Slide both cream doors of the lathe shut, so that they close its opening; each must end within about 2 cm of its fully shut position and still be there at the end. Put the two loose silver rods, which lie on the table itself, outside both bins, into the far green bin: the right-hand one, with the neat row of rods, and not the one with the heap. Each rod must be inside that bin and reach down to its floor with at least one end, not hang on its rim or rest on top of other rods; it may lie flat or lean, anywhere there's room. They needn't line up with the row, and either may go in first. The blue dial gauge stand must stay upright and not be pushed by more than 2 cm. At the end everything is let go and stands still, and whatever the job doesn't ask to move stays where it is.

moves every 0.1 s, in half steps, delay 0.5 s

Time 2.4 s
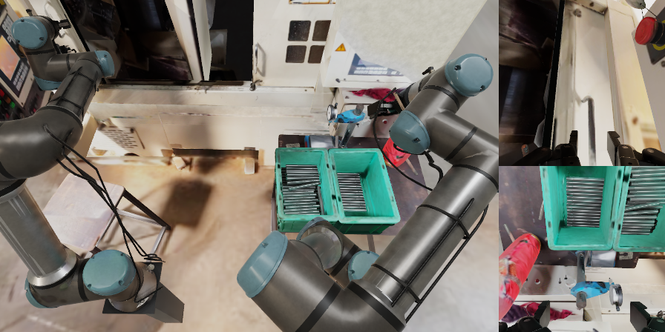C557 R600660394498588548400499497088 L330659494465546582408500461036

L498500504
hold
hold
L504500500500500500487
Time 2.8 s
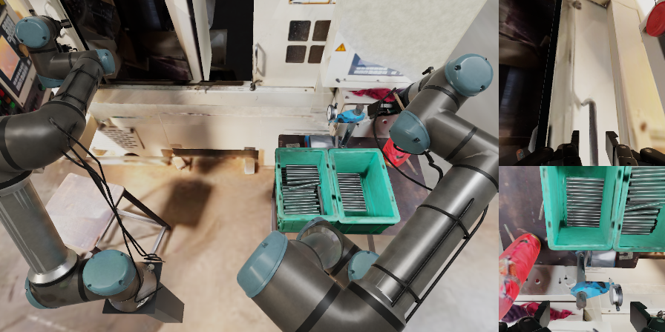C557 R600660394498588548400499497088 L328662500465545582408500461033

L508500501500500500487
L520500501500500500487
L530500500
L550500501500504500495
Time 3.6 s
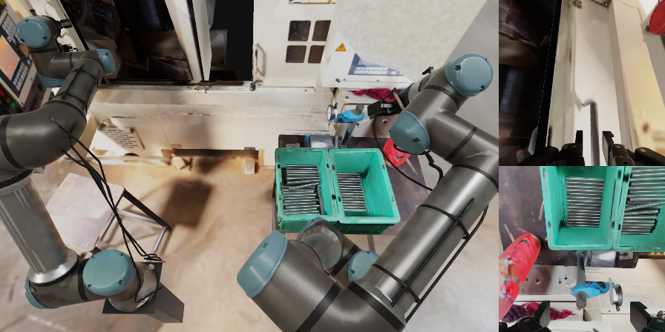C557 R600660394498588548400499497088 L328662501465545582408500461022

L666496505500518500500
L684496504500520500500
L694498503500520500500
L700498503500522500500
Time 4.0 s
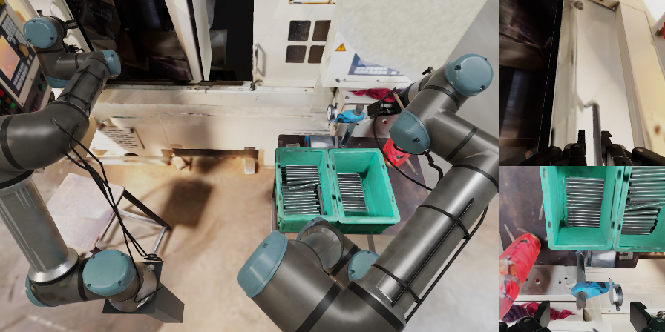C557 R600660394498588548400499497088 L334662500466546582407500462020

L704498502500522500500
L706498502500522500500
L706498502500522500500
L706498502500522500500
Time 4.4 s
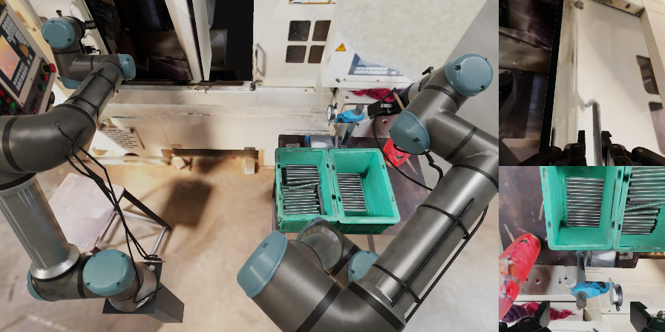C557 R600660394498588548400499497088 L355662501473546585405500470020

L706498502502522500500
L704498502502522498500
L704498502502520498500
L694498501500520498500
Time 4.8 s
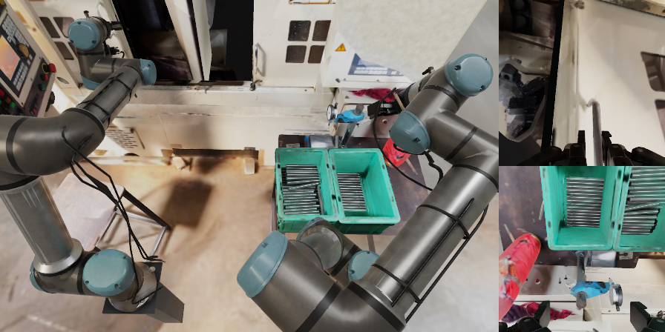C557 R600660394498588548400499497088 L376662502480546586403500477020

L684498500500518500500
L664498501500516500500
L644498502500514500500
L616498502500512500500
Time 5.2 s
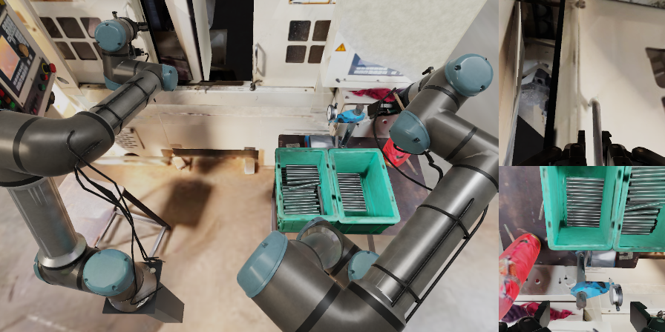C557 R600660394498588548400499497088 L401662502487546588401500486020

L594500500500510500500
L570500501500508500500
L552500500
L534500500
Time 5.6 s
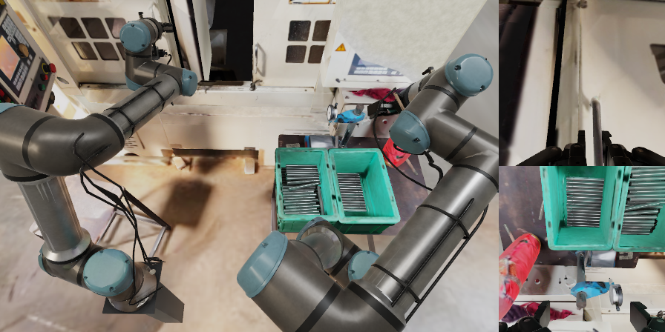C557 R600660394498588548400499497088 L423662503494545589400500494020

L522500499
L512500499
L508500499
L506500498
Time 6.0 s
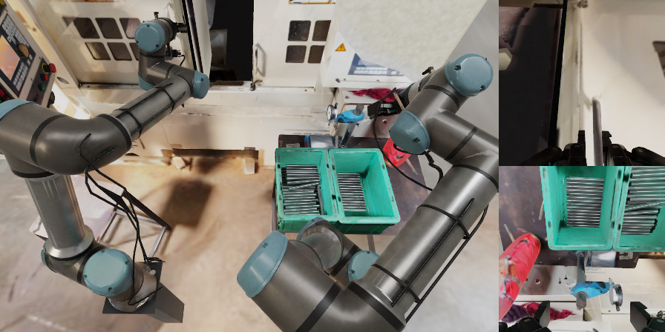C557 R600660394498588548400499497088 L436662503499545589400500498020

L504500498
L504500498
L504500500
L500500500500500500524
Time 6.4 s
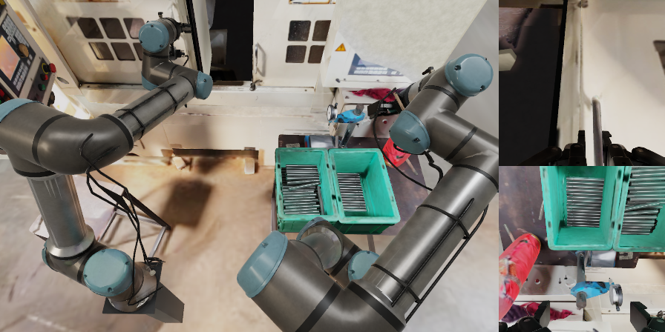C557 R600660394498588548400499497088 L438662503499545589400500499020

L494500500500500500524
L496498472500500500525
L496494446500500500525
L519498403500504500516
L543500373500506500500
L594524386500514500500
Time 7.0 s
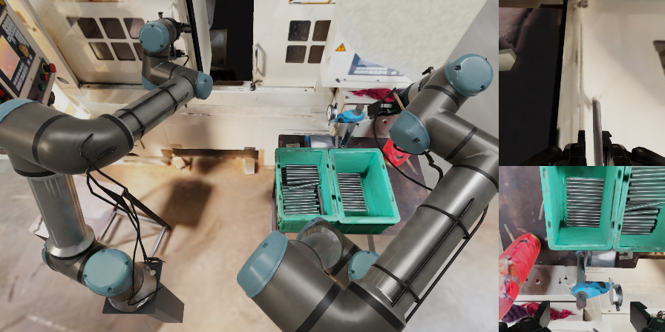C557 R600660394498588548400499497088 L438662503499545589400500499020

L636544411500520500500
L672564439500526500500
L693574461500528500500
L706582474500530500500
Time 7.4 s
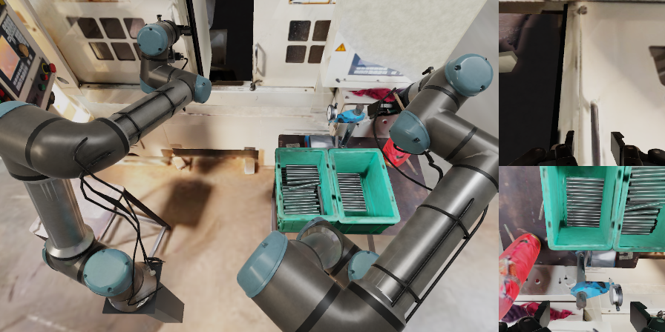C557 R600660394498588548400499497088 L439662496500546589400500500045

L712588480500532500500
L716590482500532500500
L716590482500532500500
L709588496500530500500
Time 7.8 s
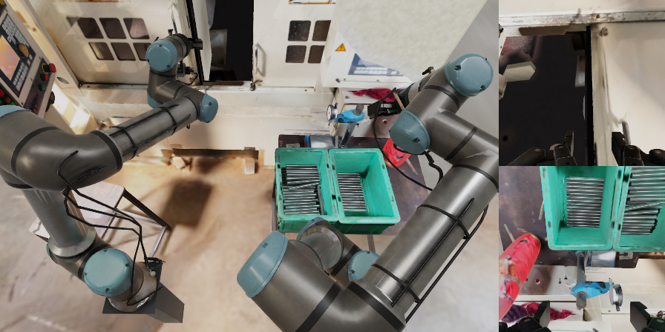C557 R600660394498588548400499497088 L452666486506545589400500507046

L700590507500528500500
L660586537500522500495
L620580564500516500495
L581568574500510500492
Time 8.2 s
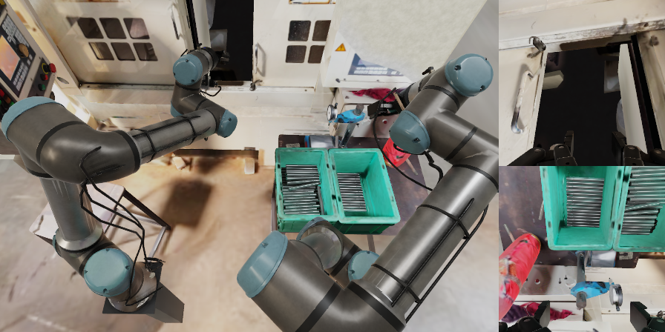C557 R600660394498588548400499497088 L477676484518546587402500520046

L553556578500504500492
L533546570500502500491
L526538564500500500493
L517526545500500500495
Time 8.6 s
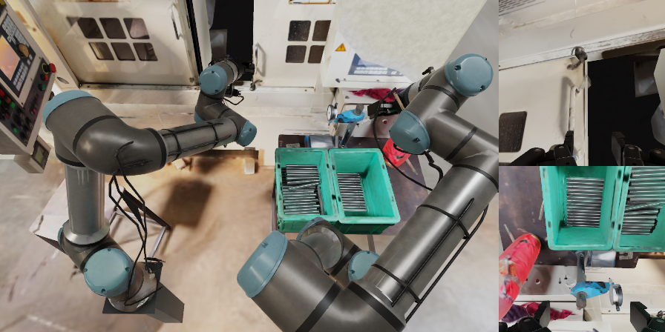C557 R600660394498588548400499497088 L501687485527546585405500531046

L510518529
L505510516
L501506508
L502502504
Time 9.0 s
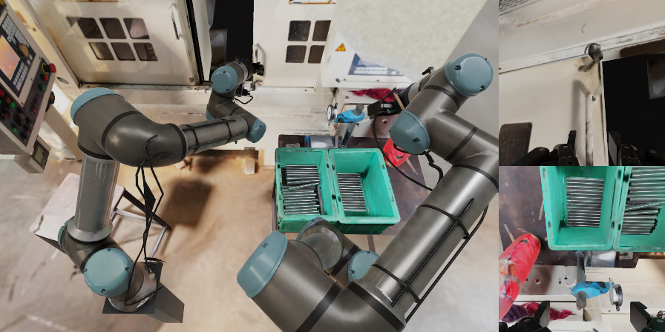C557 R600660394498588548400499497088 L509694494530546584406500534039

hold
hold
L496500500500500500486
L492500499500500500486
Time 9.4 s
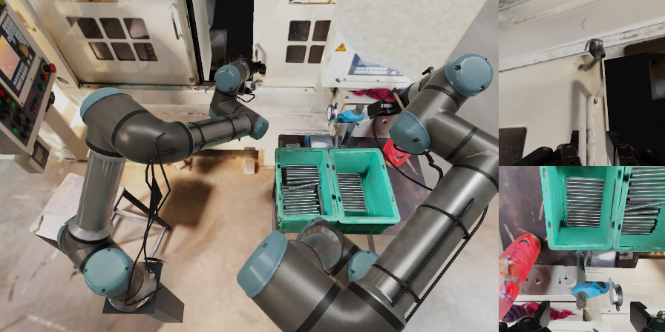C557 R600660394498588548400499497088 L510697498530546584406500534034

L480502499500498500486
L470500500
L454500499500496500495
L438496500500492500500
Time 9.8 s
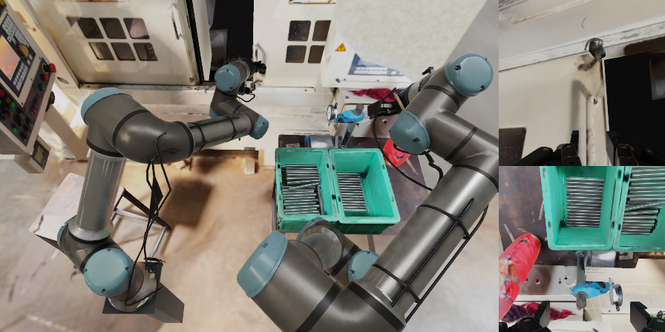C557 R600660394498588548400499497088 L510697498530546584406500534034

L416496500500490500500
L396496501500486500500
L369496503500482500500
L349496504500480500500
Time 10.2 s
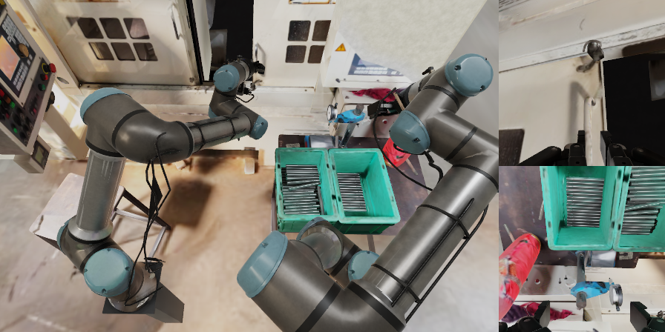C557 R600660394498588548400499497088 L509697498530546584406500533021

L329496505502478500500
L317496504502476500500
L321496502502476500500
L332496501500478500500
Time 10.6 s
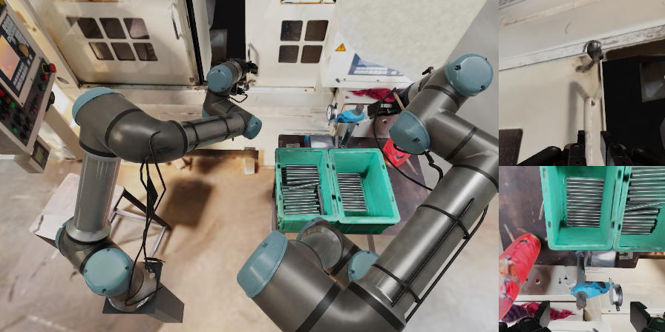C557 R600660394498588548400499497088 L501697498527546585405500530021

L352496500500480500500
L372496499500482500500
L398496499500486500500
L418496500500488500500
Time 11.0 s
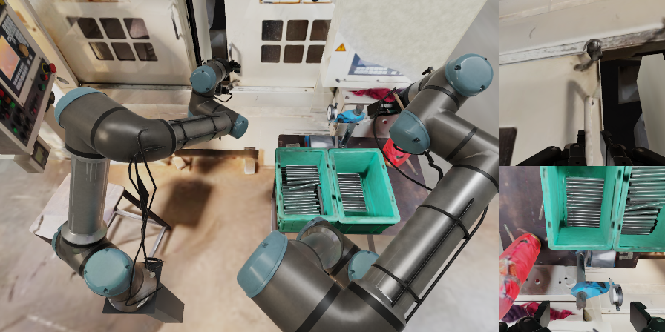C557 R600660394498588548400499497088 L482697499520546587403500522021

L440496500500492500500
L454496499502494500500
L468496500
L480496499
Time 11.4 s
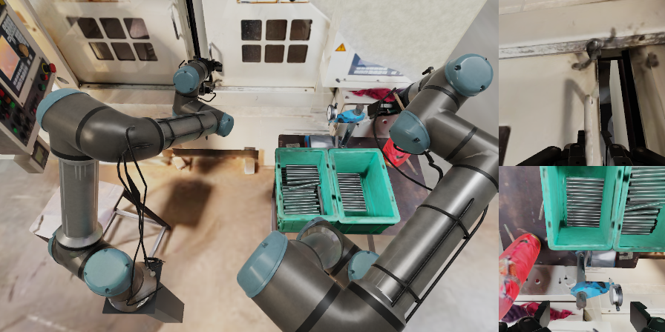C557 R600660394498588548400499497088 L464697499512546588401500514021

L488496499
L492498499
L494498500
L496498500
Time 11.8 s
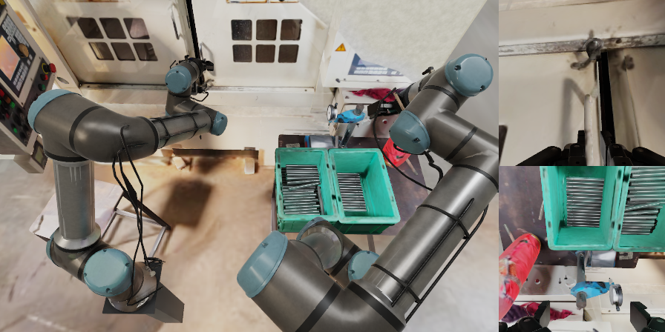C557 R600660394498588548400499497088 L456697499509546588401500510021

L496498500
L496498498
R520508503496498500500 L502498498500500500524
R542518507494496500500 L506498498500500500524
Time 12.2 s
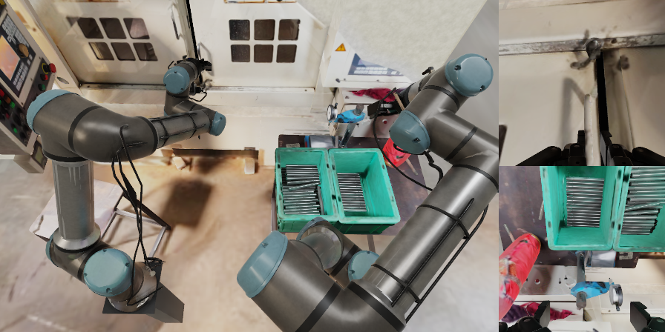C557 R600660394498588548400499497088 L454697499509545589400500510021

R581534513486490497489 L508486476500500500528
R613546520482488497489 L507476454500500500528
R645560526474484494480 L502452416496498500527
R668568529470482494480 L492432387494498500514
R682576530466480492481 L471406368488494499521
R692580531463478489481 L453388359482492501520
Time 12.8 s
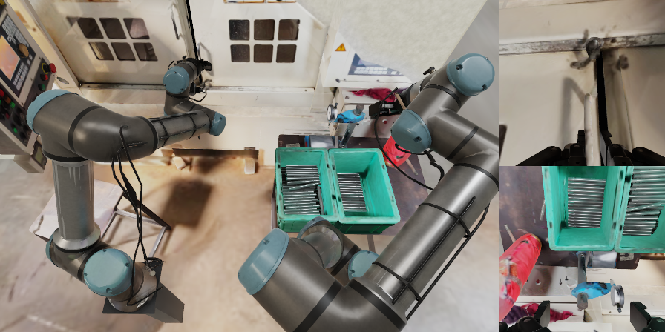C557 R602661395497588547400499496088 L454697499508545589400500510026

R696582531459478489481 L438376355478488501524
R698582531455478487482 L430368355474488500520
R696586533455478487481 L429376365474488500520
R696590533455478487482 L434386375476488500517
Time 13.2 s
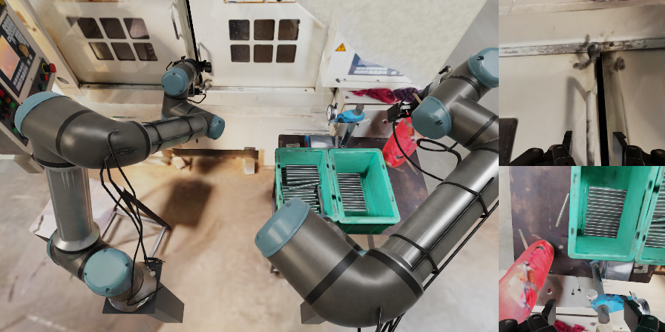C557 R618667397497592538400501490073 L454692491508546588400500509051

R682610534459480489484 L447408398480490501513
R668628535463482489484 L457428419484492501509
R636654533472486494490 L473450448490496501506
R608674533478488497490 L484468467494498502500
